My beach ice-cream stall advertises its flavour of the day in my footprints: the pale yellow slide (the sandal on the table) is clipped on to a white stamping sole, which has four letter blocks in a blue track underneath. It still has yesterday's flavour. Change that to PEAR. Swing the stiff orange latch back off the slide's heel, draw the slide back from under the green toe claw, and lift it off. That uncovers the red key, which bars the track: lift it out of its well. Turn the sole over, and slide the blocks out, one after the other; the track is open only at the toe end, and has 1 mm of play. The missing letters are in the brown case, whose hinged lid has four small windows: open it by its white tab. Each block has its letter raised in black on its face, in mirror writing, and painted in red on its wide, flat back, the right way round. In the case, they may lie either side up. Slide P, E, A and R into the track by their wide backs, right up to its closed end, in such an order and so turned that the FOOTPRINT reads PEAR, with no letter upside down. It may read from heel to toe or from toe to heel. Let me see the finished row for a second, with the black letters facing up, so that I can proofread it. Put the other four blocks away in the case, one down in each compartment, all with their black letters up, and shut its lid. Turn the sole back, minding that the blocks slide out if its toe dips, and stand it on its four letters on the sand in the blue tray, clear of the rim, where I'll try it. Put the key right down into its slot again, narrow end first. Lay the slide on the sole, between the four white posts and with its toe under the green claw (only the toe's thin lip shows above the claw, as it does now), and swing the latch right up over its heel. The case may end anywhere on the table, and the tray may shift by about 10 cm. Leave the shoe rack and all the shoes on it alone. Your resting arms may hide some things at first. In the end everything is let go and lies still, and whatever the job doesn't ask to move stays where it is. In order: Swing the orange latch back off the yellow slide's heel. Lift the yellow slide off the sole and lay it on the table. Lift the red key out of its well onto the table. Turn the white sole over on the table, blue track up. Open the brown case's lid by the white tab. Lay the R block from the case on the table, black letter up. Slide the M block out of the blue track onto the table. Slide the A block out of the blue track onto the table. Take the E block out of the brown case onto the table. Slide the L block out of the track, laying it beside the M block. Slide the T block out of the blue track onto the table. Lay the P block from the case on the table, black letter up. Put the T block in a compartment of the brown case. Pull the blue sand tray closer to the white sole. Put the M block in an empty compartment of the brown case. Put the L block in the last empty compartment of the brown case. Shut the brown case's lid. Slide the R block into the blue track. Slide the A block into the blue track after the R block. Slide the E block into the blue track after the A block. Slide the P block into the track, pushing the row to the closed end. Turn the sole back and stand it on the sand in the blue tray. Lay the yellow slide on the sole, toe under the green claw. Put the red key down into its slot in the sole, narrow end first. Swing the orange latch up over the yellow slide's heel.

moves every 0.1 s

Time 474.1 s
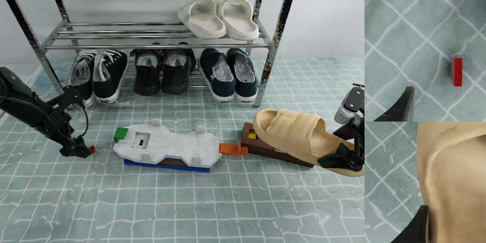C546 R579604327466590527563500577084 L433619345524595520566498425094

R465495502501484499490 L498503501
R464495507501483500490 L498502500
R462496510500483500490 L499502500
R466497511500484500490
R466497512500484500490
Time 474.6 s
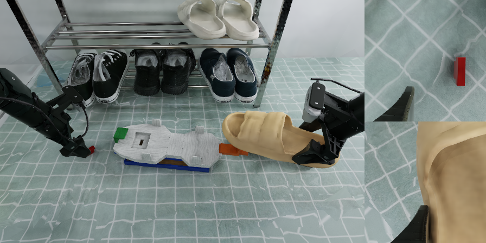C546 R564603331462590519543500590084 L433620345524595520567499426094

R468497511500485500490
R470496511500486500490
R474496509500488500490
R479497507500490501490
R483497505500492501490
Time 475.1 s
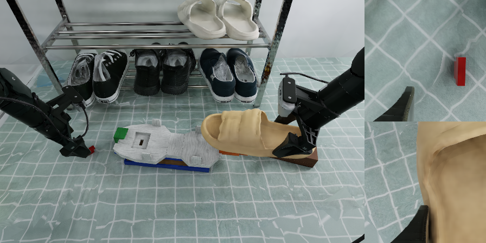C546 R553603335460591511528500596083 L433620345524595520567499426094

R486497504500493501490
R488496504500494501490
R489496504501494501490
R490496503501494500490
R490497503501494500490
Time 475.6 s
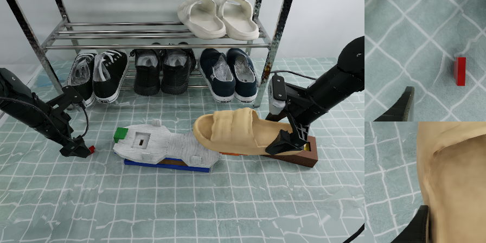C546 R549603336459591509522501597083 L433620345524595520567499426094

R490497503500495501490
R493497502500496501490
R496497501
R497496500
R498496500
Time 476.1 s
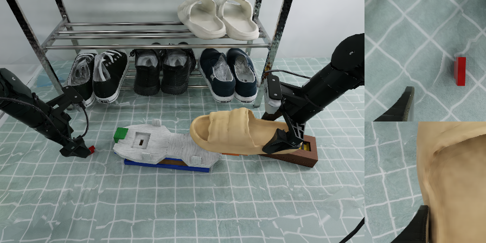C546 R548603337459591507520501598083 L433620345524595520567499426094

R498496500
R498496501
R498497501
R498498500
hold
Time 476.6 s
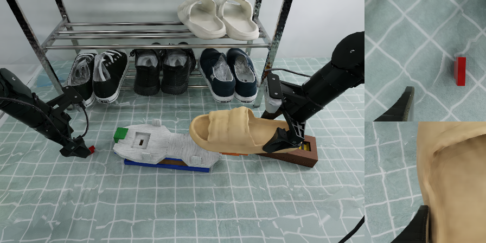C546 R548603337459591507518501598083 L433620345524595520567499426094

hold
L504509504500500500460
L508516507500500500460
L510519508500500500460
L511517508500500499468
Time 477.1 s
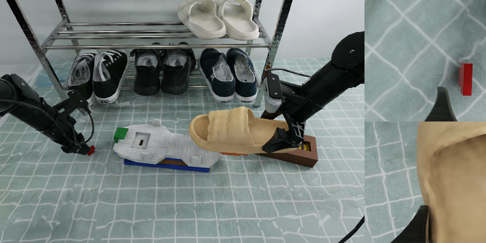C546 R548603337459591507518501598083 L434625346523595519567499426041

L509511506501500499481
L506509505501499499494
L505508505
L505508504
L505506503
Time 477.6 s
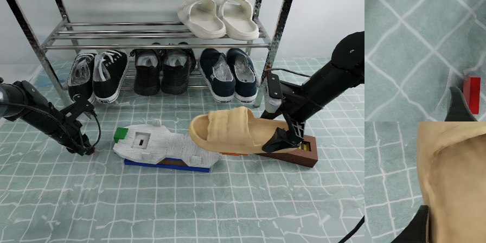C546 R547603337458591507518501598083 L436629348523595520568499427029

L504506502
L503506502
L503507502
L503505502
L503502501
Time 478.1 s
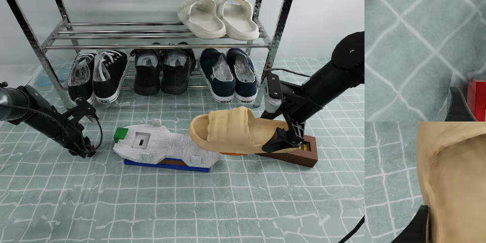C546 R547603337458591507518501598083 L436632348523595520569499427029

L503500501
L503499501
L503499502
L503499502
L503499501
L502499501
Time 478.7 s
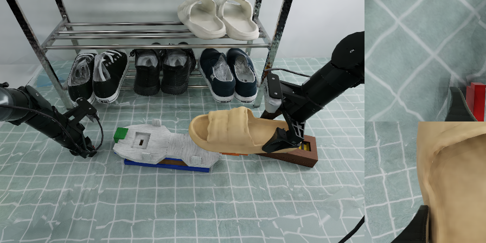C546 R547603337458591507518501598083 L436632348523595520568499427029

hold
hold
hold
R501500505500498500490 L500500500500501500472
R502500510500497500490 L500500500500501500472
R502500509500497500490 L500500500500500500487
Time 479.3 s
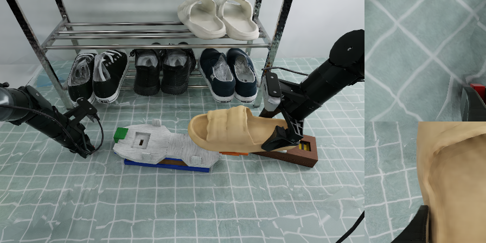C546 R547602339458591506516501599083 L437632348524595520568499426008

R502501505 L500500500500500500494
R503501502 L500500500500500500494
R503500501 L500500500500500500494
R503500502 L499494500
R503500502 L499488501
R502500502 L499484501
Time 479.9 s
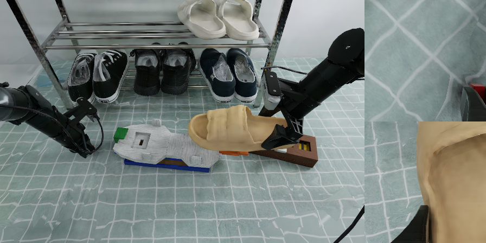C546 R547603339458591505515501599083 L437631348524595520568499427008

L499480501
L499469501
L498459501
L498455501
L499457500500499501494
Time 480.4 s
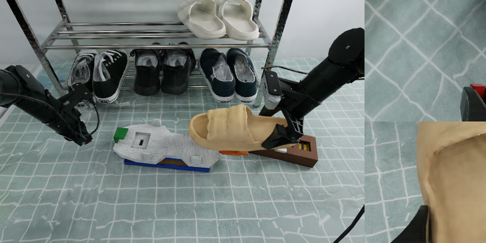C546 R547602339458591505515501599083 L438619349524595521567499426008

L501461499499498500494
L509470500497493498494
L517477502495489497494
L526485504493484496494
L532490505491482495494
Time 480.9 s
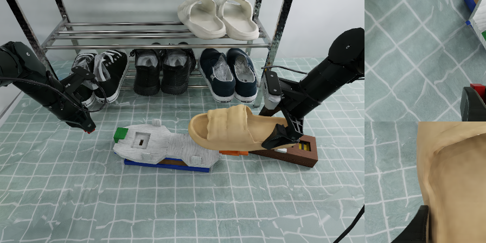C546 R547602339458591505515501599083 L443610350526595519575493434008

L534494504490481494494
L534497503490481495494
L534498502490481495494
L534498502489480496494
L534498501489480496494
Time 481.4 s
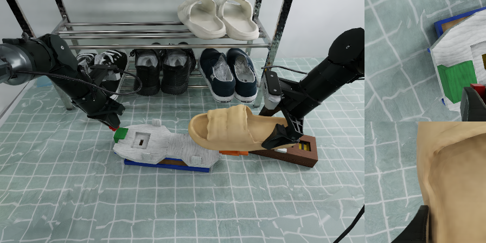C546 R547602339458591505515501599083 L460609351530595513589477461008

L534499499489480497494
L532502498490481498494
L528505499491484498494
L519504500494488499494
L508508501497493500494
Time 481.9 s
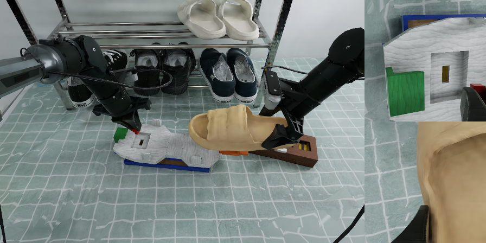C546 R547602339458591505515501599083 L472611350531595507594470485008

L502511501499497501494
L499513501
L499513501
L499511502
L499510502
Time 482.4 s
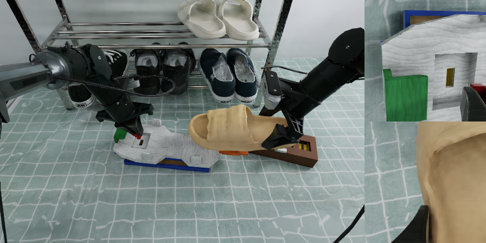C546 R547602339458591505515501599083 L473615350530595506595471487008

L500509502
L500509501
L500507501
L500505501
L500502502
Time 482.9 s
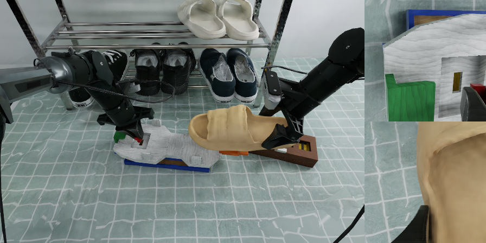C546 R547602339458591505515501599083 L473618350530595506595471487008

hold
hold
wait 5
L500502501
L500505502
L500507502499500500494
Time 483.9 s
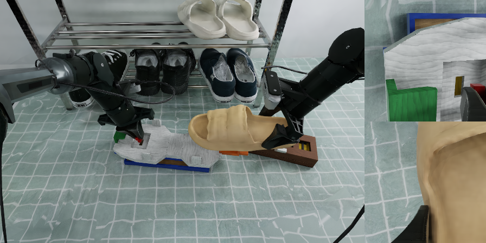C546 R547602339458591505515501599083 L473619350530595507595471487008

L500508500
L500506500
L500504501
L499504500
L499504500
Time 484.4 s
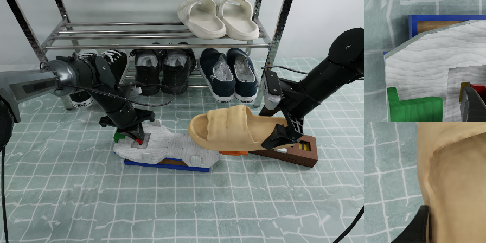C546 R547602339458591505515501599083 L473621351530595506595471487008

L498503501
L497502502
L496502503500500501494
L496501503500500502494
L497502504505499506494
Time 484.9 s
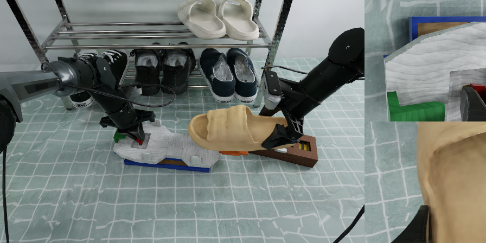C546 R547602339458591505515501599083 L473622351530595506595471486008

L497503503509497511494
L498504502512497513494
L498504501513497513494
L498503501512498511494
L498499501511498509494
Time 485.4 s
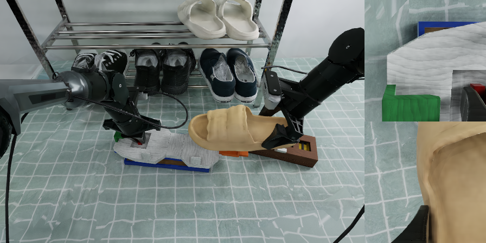C546 R547602339458591505515501599083 L473624351515597521598488485008

L499499500510498509494
L500500499509499509494
L500502499506499506494
L500503499503499504494
L499503499
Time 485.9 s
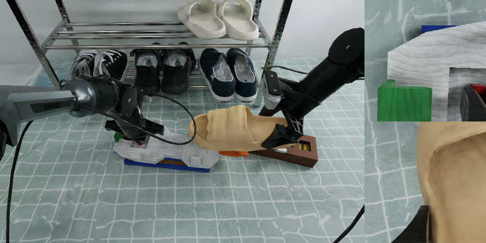C546 R547602339458591505515501599083 L473624351506595529599498486008

L499503499
L500503499
L500503499
L500503499
L500503499
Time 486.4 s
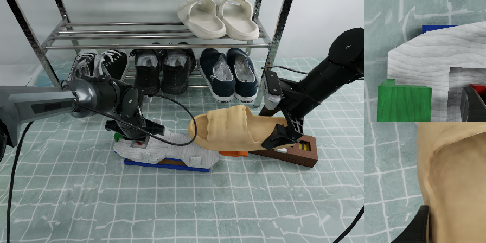C546 R547602339458591505515501599083 L473624351505595530599499487008

L500503499
L500503499
L500503499
L500503499
L500502499
L500503499
L500503499
R499500497500501500490 L500502499
R498499494500503500490 L500503499
R497499493500504500490 L500503499
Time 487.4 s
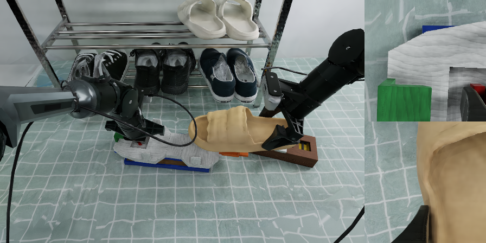C546 R548603339458591505516502599083 L473624351505595530599499487008

R497498495501503500490 L500502499
R498497498 L500502499
R498497499 L500502499
R499497499 L500503499
R499497499 L500503499
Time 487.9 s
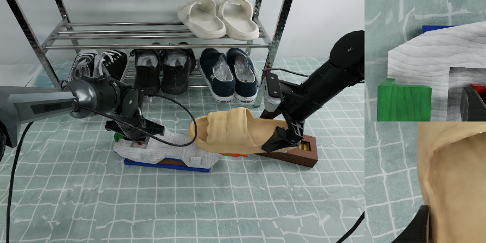C546 R547603338458591505517502598083 L473624351505595530599499487008

R499498500 L500502499
L500503499
L500503499
L500503499
L500502499
L500502499
L500503499
L500503499
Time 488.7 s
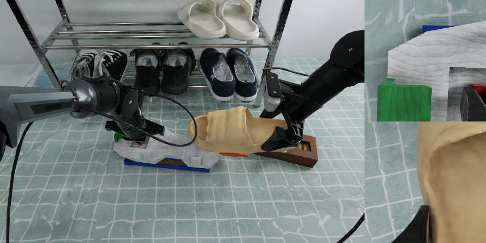C546 R547602338458591506518501598083 L473624351505595530599499487008

L500502499499500500514
L500502499499500500513
L500503499499500500509
L499503498
L499502498
L499502498
L499502499
L499502499
L499487498
L498472498
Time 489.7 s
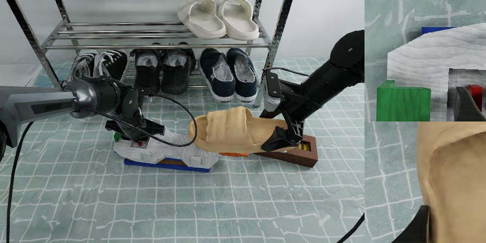C546 R547602338458591507518501598083 L473624351505595530599499487019

L498458499
L499459502
L498453504505503499500
L496450502504506500500
L492460502503513502500
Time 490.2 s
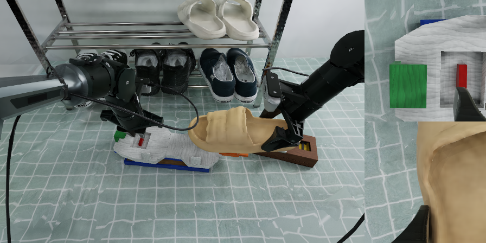C546 R547602338458591507518501598083 L473613349504597525598500481019

L488472505502517503500
L485483507501521504500
L485487507501522504500
L486489508501523503500
L486491507501523503500
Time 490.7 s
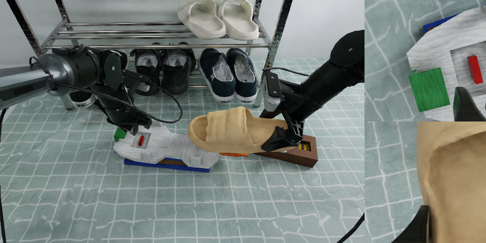C546 R547602338458591507518501598083 L468612349507598520588504453019

L487491508501523503500
L487490508501523503500
L487490508502523502500
L487490507502523501500
L487490507502523501500
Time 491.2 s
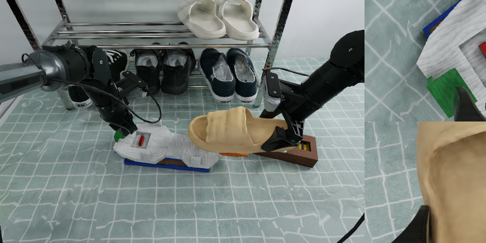C546 R547602338458591507518501598083 L463613350510598515568504427019

L487490507502523501500
R485501502 L488489507503522501500
R470502505 L488489506503520500500
R466501506500500499490 L490489506504516500500
R463503508 L491489506504516499500
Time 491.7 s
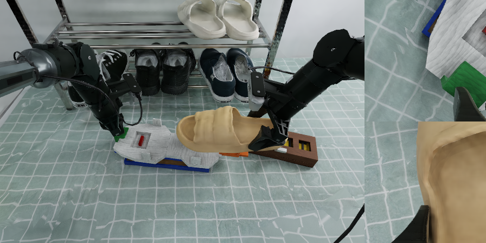C546 R538602338459591506516501599083 L459614351513598512544505410019

R461504509 L490489506504517499500
R465505509499501498490 L491489506504515499500
R463505509 L491488506504516499500
R461505508 L491488507504516499500
R465504507 L491488506504515499500
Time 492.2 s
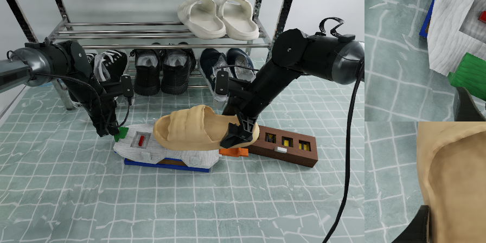C546 R523603341461592506516501599083 L457614352517598509523505403019

R468504507500501499490 L491488505505513499500
R473503507 L492488505505511499500
R477503507 L493488505504509500500
R481504506500501498490 L494488504503508500500
R485504505 L495488504503506500500
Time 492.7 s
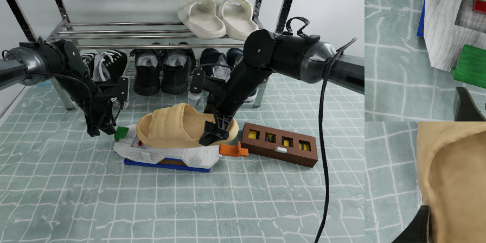C546 R513603343462592507517500598083 L455615353519598508508507401019

R488504503 L495488505504505499500
R490503501 L495488505504504499500
R494503501 L493488505504508499500
R498503501 L491488506505513499500
R499504501 L491488505505513499500
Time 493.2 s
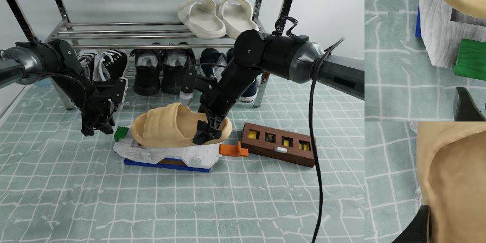C546 R510604343463593507518499598083 L453615353521597508496509400019

R500503501 L492488505505512499500
R500503501 L493488505505510499500
R500503501 L495488505504507499500
R500503500 L496487504504503499500
L497487504503501499500
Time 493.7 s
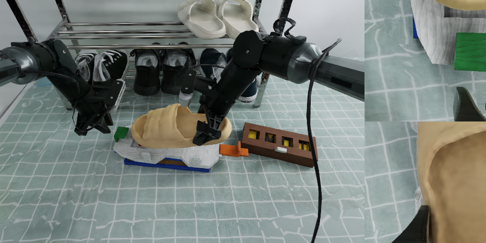C546 R510604344463593506517500598083 L452615354523597507485511402019

L497488503
L497488503
L497488503
L497489503
L498490502
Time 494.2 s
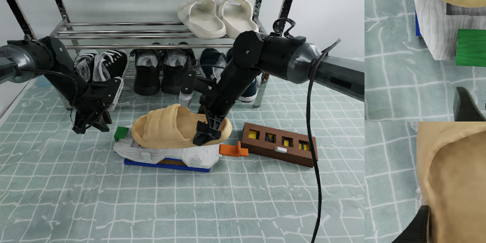C546 R510605343463593506517500598083 L451613354524597508486512402019

L500493502
L500496501
hold
hold
hold
R497513500500501502490
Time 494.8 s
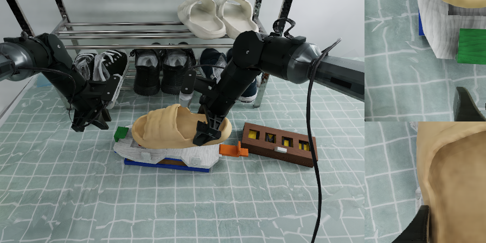C546 R510605343463593506518500598083 L451612354524597509486513402019

R495526500500501503490
R494527500500501503490
R493523501
R490513502
R487509503
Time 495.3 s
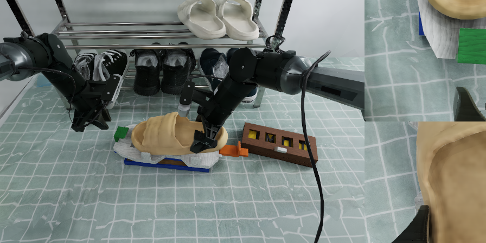C546 R508612343462592506519501598083 L451612354524597509486513402019

R485508503
R483508503
R485511502501501505490
R490515502501501508490
R495515501500501507490
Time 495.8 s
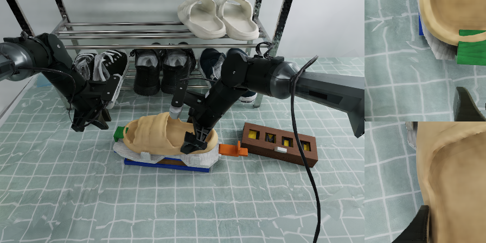C546 R503614344457590508519500598083 L451612354524597509486513402019

R498514500500500507490
R500513501500500506490
R500512500501500506490
R500512500501500506490
R501512500501500506490
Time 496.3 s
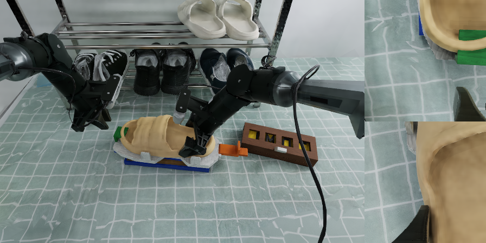C546 R501618344449585509519501598083 L451612354524597509486513402019

R502511500500500505490
R503509500500500503490
R504508499
R504508499
R504508499
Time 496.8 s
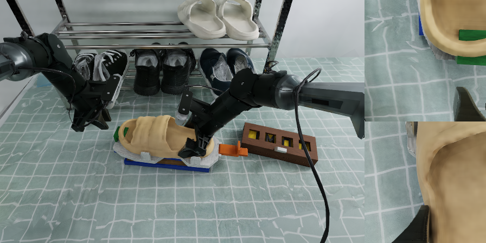C546 R501618345445583509517500598082 L451612354524597509486513402019

R504508499
R505508499
R505507499
R504507499
R504506499
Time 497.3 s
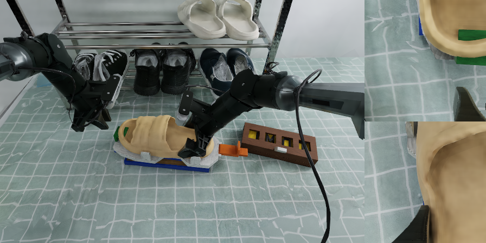C546 R501618345444582510518500598082 L451612354524597509486513402019

R504506499
R504506499
R504506499
R503505499
R503505499
R503505499
R503505499
R503505499
R503505499
R503505499
R503505499
R503505499
R503505499
R503505499499500499514 L501499500500501500536
R503505499499500499513 L502498500500501500536
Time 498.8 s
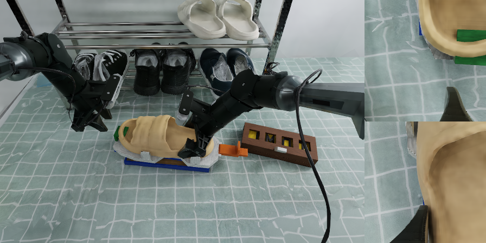C546 R501618345444582510518500598089 L451612355524597510485513402043

R503505499499500499510 L502498500500501500522
R503504500
R503493500
R503481500
R504470500
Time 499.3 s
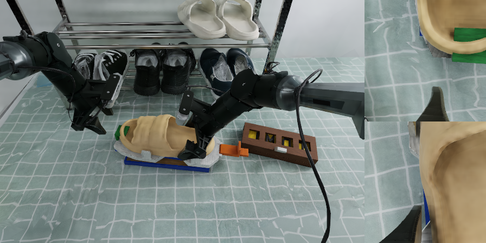C546 R502618344445583509519502598094 L451611355524597509485513402055

R503460500
R506460502
R506462503503499502500
R516467504504498503500
R525470504505498503500
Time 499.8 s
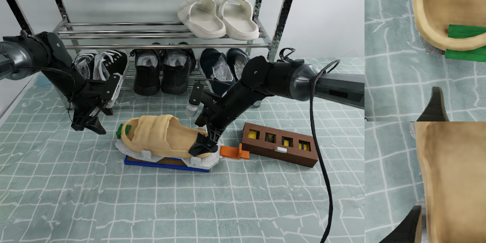C546 R510613344449586507521505598094 L451611355524597509485513402055

R529473503505497503500
R531477500505497504500
R530479497505496505500
R528480496505496505500
R528483496506496505500
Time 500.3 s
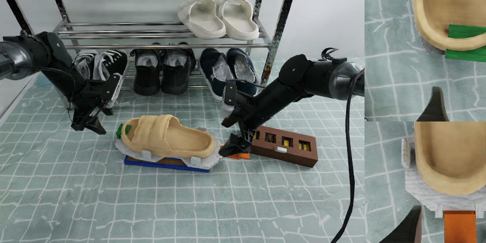C546 R527613343449586506521506598094 L451611355524597509485513402055

R527486495506497505500
R525488495506497505500
R513485498506497505500
R508484499507497505500
R506484499507497505500
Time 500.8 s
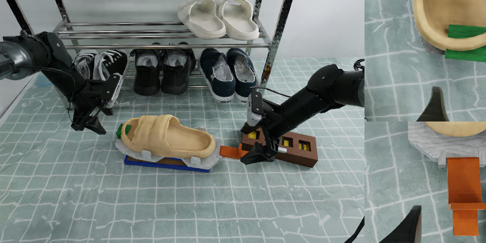C546 R539616339447585506520506598094 L451611355524597509485513402055

R506485499507497505500
R504485501507498504500
R501484502507498504500
R500483503507498504500
R499483505507498504500
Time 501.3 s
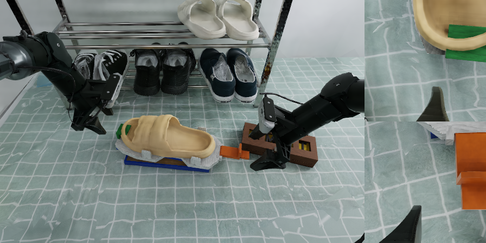C546 R544618336445583506520506598094 L451611355524597509485513402055

R499484505507498504500
R498484505507498503500
R498483505507499503500
R495482506507499503500
R494481508507499503500
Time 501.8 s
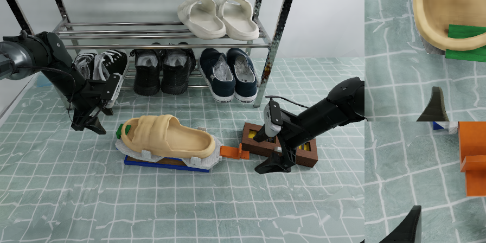C546 R547619335444583506520506598094 L451611355524597509485513402055

R492481509507498503500
R492481509507498502500
R492481509507498502500
R492481509507498503500
R492483508506498502500
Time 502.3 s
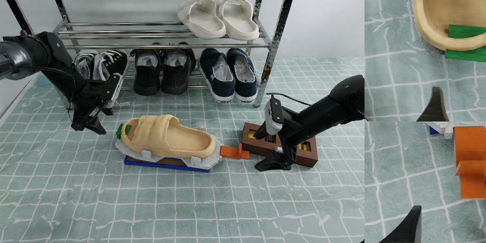C546 R546617336444582508520504598094 L451611355524597509485513402055

R493488505504499502500
R496494502
R497498500
hold
hold
